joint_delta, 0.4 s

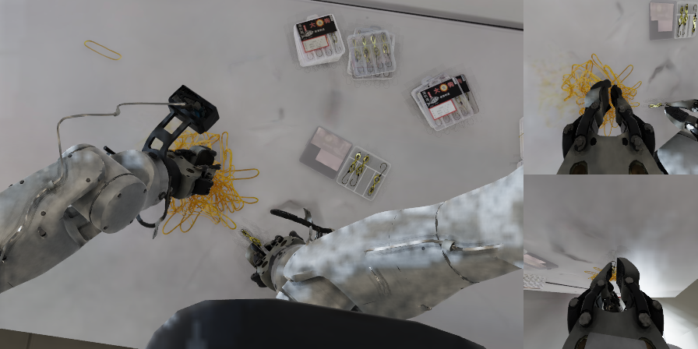R joints 14 -88 -54 -113 -144 -36 -1, 255 16 31, 19 28 -94, -83 55 0, 7. L joints 65 -46 -40 -104 29 11 -45, 371 120 35, 33 -46 -83, -47 -84 28, 0. Camera 189 15 1028, 18 3 -98, 14 -99 0

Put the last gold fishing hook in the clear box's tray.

R487601555474616400548493 L514585452455445468496500
